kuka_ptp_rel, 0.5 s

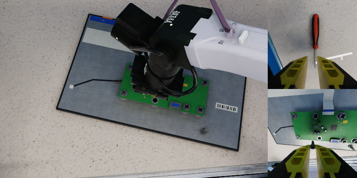R joints 47 104 76 -56 -3 66, 225 -35 82, 3 11 -99, -29 -95 -12, 13. L joints 21 107 72 -38 7 33, 386 409 56, 30 -4 -95, -27 -96 -5, 22. Camera -19 31 711, 37 -5 -93, -8 -100 2

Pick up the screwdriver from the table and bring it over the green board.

R: PTP_REL {A1 0.03, A2 -0.28, A3 -0.24, A4 0.17, A5 0.01, A6 -0.08}
R: GRIP(0.0)
L: PTP_REL {A1 0.02, A2 0.10, A3 0.16, A4 -0.11, A5 0.01, A6 0.02}
L: GRIP(22.2)
